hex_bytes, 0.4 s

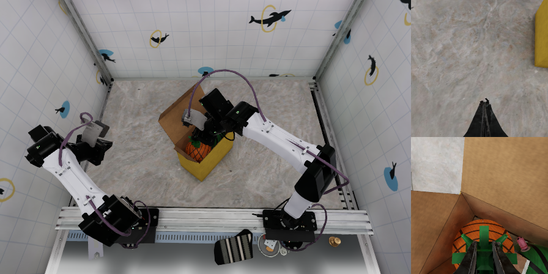R -60 701 410, -62 77 14, 26 3 97, 13. L -358 684 371, 36 71 60, 86 -1 -51, 0. Camera 946, -3 87 50, 100 3 0

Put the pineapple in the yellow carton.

6C17DD90282E7AE814FFF800800800800800800FFF
